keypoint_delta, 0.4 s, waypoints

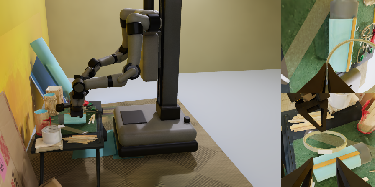R -364 659 1728, -13 64 -75, -98 1 18, 34. L -370 726 1623, -24 78 58, -14 -62 77, 2. Base. Camera 820, 0 34 94, 100 0 0

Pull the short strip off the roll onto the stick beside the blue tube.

R496514482498500500507501498 L500500500501503497500497504 B500500500
